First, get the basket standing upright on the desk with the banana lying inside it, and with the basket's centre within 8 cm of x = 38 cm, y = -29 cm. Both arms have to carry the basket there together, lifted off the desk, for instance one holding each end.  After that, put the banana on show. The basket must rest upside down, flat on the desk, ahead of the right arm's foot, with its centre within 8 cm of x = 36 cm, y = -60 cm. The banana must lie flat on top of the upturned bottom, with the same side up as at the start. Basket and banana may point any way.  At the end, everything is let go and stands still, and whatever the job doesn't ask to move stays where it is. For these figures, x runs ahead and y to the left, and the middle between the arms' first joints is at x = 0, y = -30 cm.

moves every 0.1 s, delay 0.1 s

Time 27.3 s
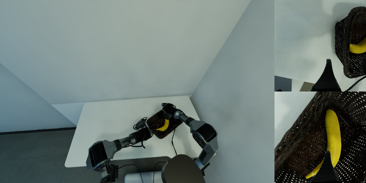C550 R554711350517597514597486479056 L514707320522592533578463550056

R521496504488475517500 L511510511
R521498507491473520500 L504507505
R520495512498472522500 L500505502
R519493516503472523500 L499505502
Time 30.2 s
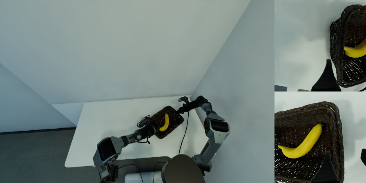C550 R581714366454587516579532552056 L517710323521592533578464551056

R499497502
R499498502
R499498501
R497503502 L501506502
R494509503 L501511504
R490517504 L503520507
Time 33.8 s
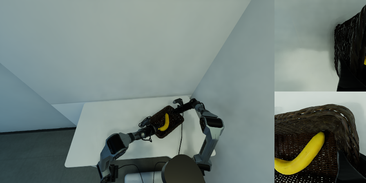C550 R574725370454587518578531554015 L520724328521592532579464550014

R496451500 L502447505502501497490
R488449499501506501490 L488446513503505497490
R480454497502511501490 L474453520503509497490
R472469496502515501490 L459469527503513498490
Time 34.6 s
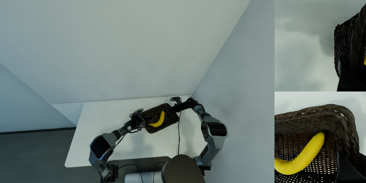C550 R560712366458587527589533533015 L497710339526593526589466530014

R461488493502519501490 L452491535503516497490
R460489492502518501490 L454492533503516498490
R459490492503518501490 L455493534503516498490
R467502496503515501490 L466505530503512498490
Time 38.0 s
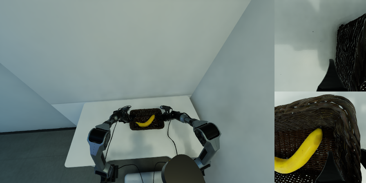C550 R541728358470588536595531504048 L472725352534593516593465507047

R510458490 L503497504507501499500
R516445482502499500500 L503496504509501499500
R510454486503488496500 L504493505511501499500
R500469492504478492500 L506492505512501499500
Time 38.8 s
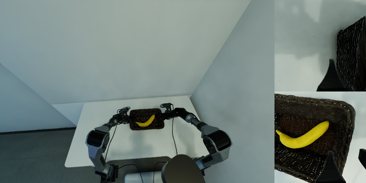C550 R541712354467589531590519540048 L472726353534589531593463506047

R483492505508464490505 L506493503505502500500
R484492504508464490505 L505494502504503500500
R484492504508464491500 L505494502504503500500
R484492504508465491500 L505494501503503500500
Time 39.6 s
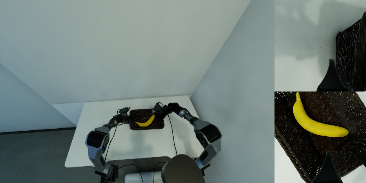C550 R532712356465592517537497593053 L472726354534588533593462505047

R485492502508464493506 L504494502503502500500
R485493502508464494506 L504494502503502500500
R486493501508464494500 L504494502503503500500
R486494501508464494500 L504494502503503500500
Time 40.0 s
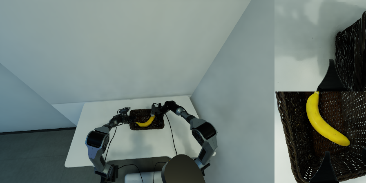C550 R527712356466593511499488599058 L472726354534588533592462505047

R486493500508464495500 L504494502503503500500
R486493500508464495500 L504494502503503500500
R487495499507464495500 L504494502503502500500
R487497499507464495500 L504494502503502500500
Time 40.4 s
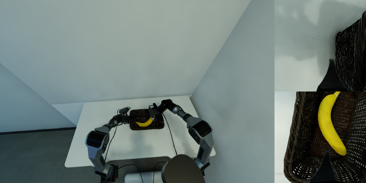C550 R522712356467594505460482590058 L472726354534588533592462505047

R488507499503468495500 L504494502503502500500
R489517499500472495500 L504494501503503500500
R493520500497482495500 L504494501503503500500
R496519500496490496500 L504495501502502500500
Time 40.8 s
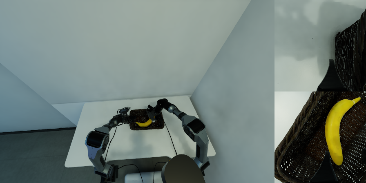C550 R519718356472596496434484573058 L472725354534588534593462504047

R498508501498496498500 L504496501
R498500502 L504496501
R498494502 L503496501
R498493502 L503496501
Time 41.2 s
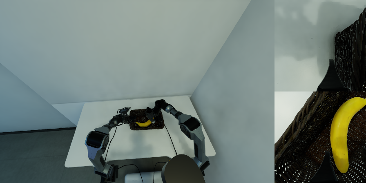C550 R519722355475596492432488572058 L473725354534588534592462504047

R498493502 L503497501
R499493502 L503497501
R499493502 L502497501
R499493502 L502497501
R499493502 L502497501
R499493502 L502497501
R499493502 L502497502
R499495501 L502497501
R500497501 L502497501
R500497501 L501498502
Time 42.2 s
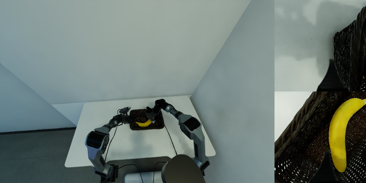C550 R518721356474596493431487572058 L473725354534587534592462504047

R500497500 L501498502
R500498500 L501498501
L501498501
R500498500 L501498502
L501498502
L501498501
R500498500 L501498501
L501498501
L501498502
R498504500 L501498502
R497511500 L501499502
R494522500 L501499502501502500500
R492533499 L501499502
R492538498 L501500502501502500495
R492537498 L500500502501502500495
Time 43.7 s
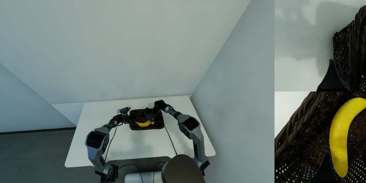C550 R517727355475597493430487571058 L473725354535587534593462502045

R493529498 L500500502500501500492
R494523499 L500500502500501500494
R496515499499500501468 L499501502500500500460
R498511499499500501468 L499500502500500500461
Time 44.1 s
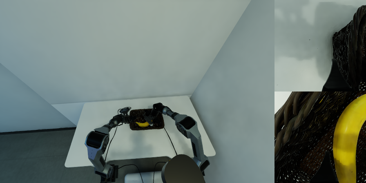C550 R515733355475597493430487570046 L473725354535587534593462501023

R498508498499501501482 L499500502500500500476
R499507498499501501492 L500501502500500500486
R499507499499502501492 L500501502500500500486
R499508499499502500493 L500501502500500500486
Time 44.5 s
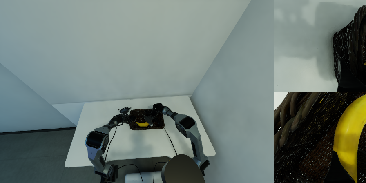C550 R515733355475597493429487570035 L473725354535587534593463500014

R499507498 L500501502
R499507499 L500501502
R499507499 L500501502
R499507498
R499507498
R499507499
R499507499
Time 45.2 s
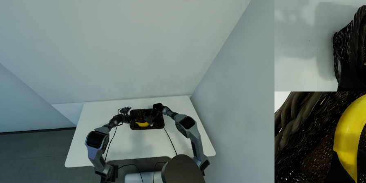C550 R515733355475597493429487570035 L473725354535587534593463500014

R499507498
R499507499
R499507499
R499507499
R499507499
R499507499
R499498498
R500488498
R500467498502501502490
R500447498504500504490
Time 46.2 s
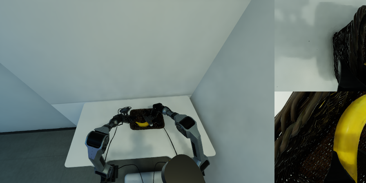C550 R515732355475597493430487571035 L473725354535587534593463500014

R512430502506506505490
R524424505507512505490
R545437509504523503490
R563454511501531501490
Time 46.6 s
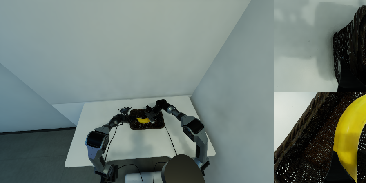C550 R519710357468595503439477576035 L473725354535587534593463500014

R573472508497535499490
R575481504496537498490
R573484498496537498490
R571485494496538499490
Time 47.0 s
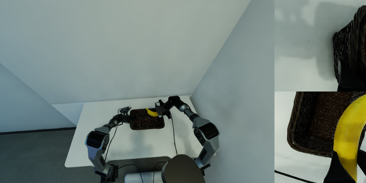C550 R543702360473595513475480595035 L473725354535587534593463500014

R569486489496538499490
R568487486497538500490
R566488481497537500490
R564488479498537500490
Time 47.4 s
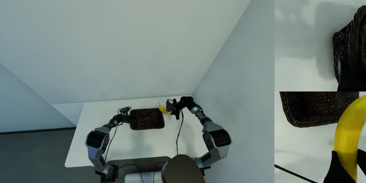C550 R565698357480596520516483597035 L473725354535587534593463500014

R561489475498538500490
R558490472498538500490
R555492468498538500490
R553493465498538501490
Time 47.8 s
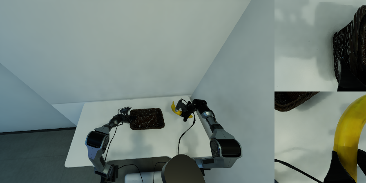C550 R584695349490596525555485582035 L473725354535587534593463500014

R549495462499538501490
R546496460500538501490
R542497459500538500490
R539497457500538500490
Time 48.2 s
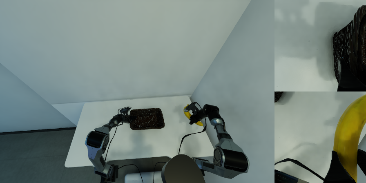C550 R600694336499597526585487552035 L473725354535587534593463500014

R536498456500538500490
R533500454501537501490
R527501458501534501490
R522501462501530500490
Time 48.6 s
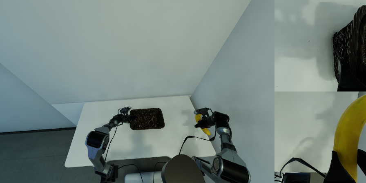C550 R610695323509596525598487513035 L473725354535587534593463500014

R515501471500522500490
R510500478500516499490
R506500486500509499490
R503499492500505499490
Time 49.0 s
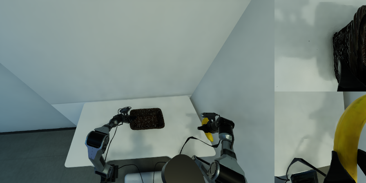C550 R614695316514596524599487493035 L473725354535587534593463500014

R502499495
R502498496
R502498496
R502498496
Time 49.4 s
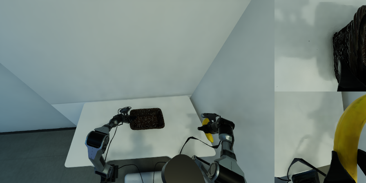C550 R614695315514596524599488492035 L473725354535587534593463500014

R502498496
R502498496
R502499496
R501500497
hold
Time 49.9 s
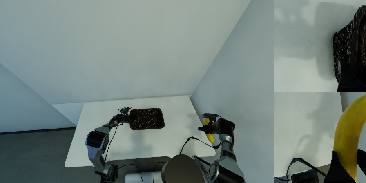C550 R614695315515596524599487491035 L473725354535587534593463500014

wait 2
L507496504500500498490
L515492508500501496490
L531481516504503493490
L546470521507506490490
L555455525515512492490
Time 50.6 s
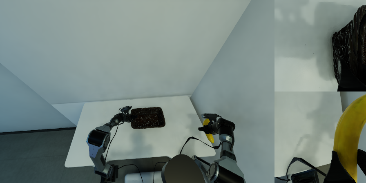C550 R614695314515596523599487491035 L479724358538586535591460498013

L559440528522516494490
L554434527527517497490
L548433526530517500490
L542433523532516502490
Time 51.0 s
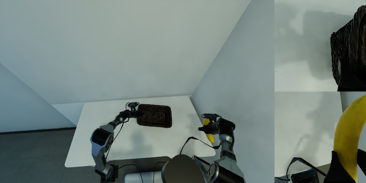C550 R614695314515596523599487491035 L494712365547577544588462472013

L538432521534516504490
L535430518535515505490
L534426517535515505490
L533421515536514504490
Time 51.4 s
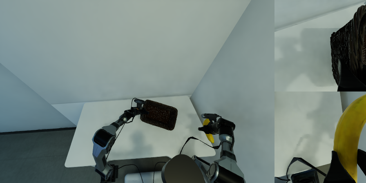C550 R614695314515596523599487491035 L505701371550566556582483446013

L533419513536513504490
L533417510537512503490
L533417508537512503490
L533416505538511503490
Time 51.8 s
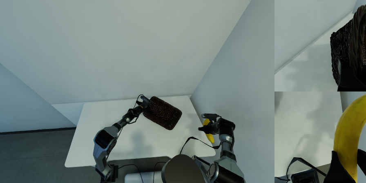C550 R614695314515596523599487491035 L515687375555552566571512431013

L533416503538510503490
L533417501538509503490
L534419499538509503490
L534421496537508503490
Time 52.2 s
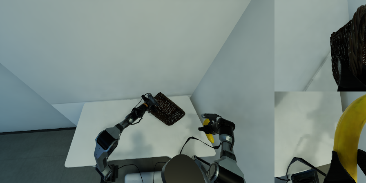C550 R614695314515596523599487491035 L526671376561533572557544431013

L535422493537508503490
L536424490538507503490
L537425488538507502490
L539429486539507502490
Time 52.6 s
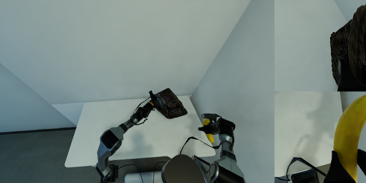C550 R614695314515596523599487491035 L539659375567516573543572445013

L540431484539506502490
L543437481540506502490
L545441478539506502490
L550453476539506502490
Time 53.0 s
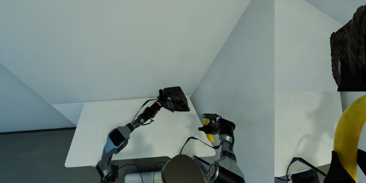C550 R614695314515596523599487491035 L555653373573499568529591470013

L554462475539505503490
L555479475537505503490
L554492476534504503490
L545502479527504501490
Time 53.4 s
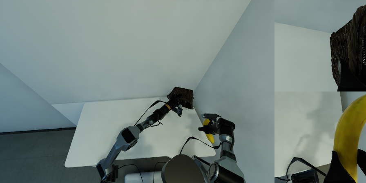C550 R614695314515596523599487491035 L575659368580488559515599499013

L536505481523503500490
L521503486514502500490
L509497490508501500490
L495490486508500496490
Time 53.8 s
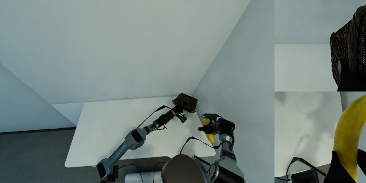C550 R614695314515596523599487491035 L586676365584491554505599510013

L487495481509500493490
L484493478510500492490
L485489480510499492490
L490485487506499494518
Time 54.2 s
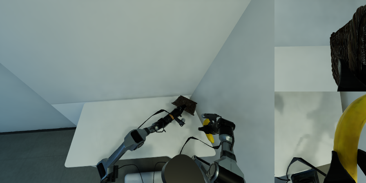C550 R614695314515596523599487491035 L582680359584482552510598519013

L494481493504499495518
L497478496502499496514
L498476497502499496500
L498474497503499496500
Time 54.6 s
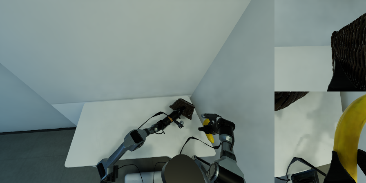C550 R614695314515596523599487491035 L581682358583481552510598519030

L498474497503500496500
L499474496503500496500
L499474497503500496500
L499474497503500496500
L499474497503500496500
L499474496503500496500
L498474497503500495500
L499476497502500496500
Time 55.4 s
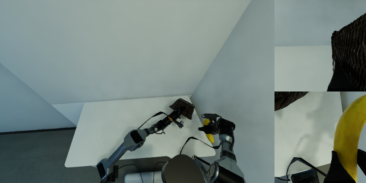C550 R614695314515596523599487491035 L581681358583481552510598519030

L499478497502500496500
L499478497502500496500
L499478497502500496500
L499478497502500496500
L499478497502500496500
L499481497502500497500
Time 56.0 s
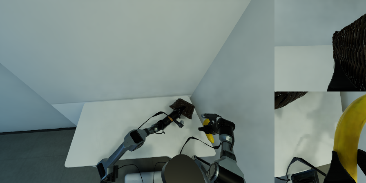C550 R614695314515596523599487491035 L580679357583480552511597520030

L500487498
L500492499
L500496500
L500497500
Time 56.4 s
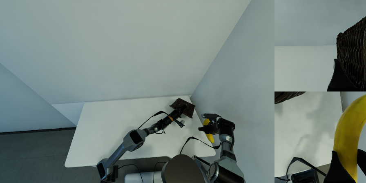C550 R614695314515596523599487491035 L581676357583478552513597521030

L500497501
L500497501
L500497500
L500498500
hold
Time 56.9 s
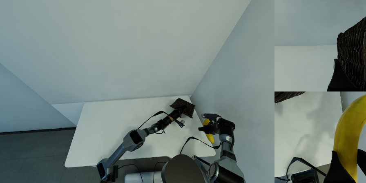C550 R614695314515596523599487491035 L581676357583478552513597521030

hold
L496502494
L493505489500502499500
L488521480498503501500
L485535473496504504500
L482544468495504505500
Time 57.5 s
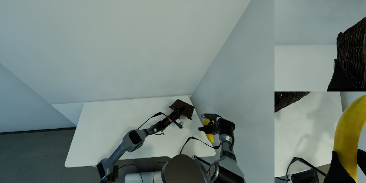C550 R614695314515596523599487491035 L577679352583478551513597520030

L479548467495503505500
L477549469494503505508
L476548472493502505508
L476550475490501508512
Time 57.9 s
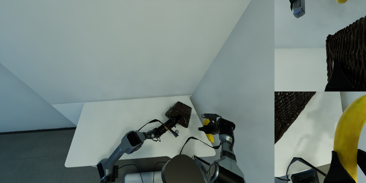C550 R614695314515596523599487491035 L570693341586485549509598515038

L475553477487500510509
L476557479485500512513
L476557483485500512509
L478556486484500513511
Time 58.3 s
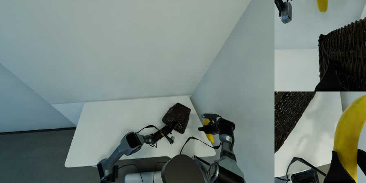C550 R614695314515596523599487491035 L562706334587499549499600504054

L479552488485499512507
L483546489485500513508
L486538491486501513506
R497500507499501501490 L488530493487502514507
